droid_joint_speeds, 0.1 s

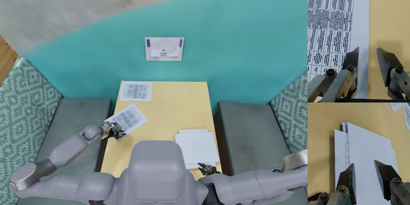R joints -74 -36 -47 136 -22 7 51, 191 -259 96, 57 57 -59, 66 11 74, 30. L joints -5 -5 59 -116 -60 28 19, 419 248 51, 40 -46 -79, -76 -65 0, 25. Camera -83 -5 1198, 56 4 -83, 4 -100 -2

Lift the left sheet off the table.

[0.00, 0.00, 0.00, 0.00, 0.00, 0.00, -0.01, 0.66, 0.10, -0.08, 0.08, 0.09, 0.06, -0.14, -0.09, 0.70]
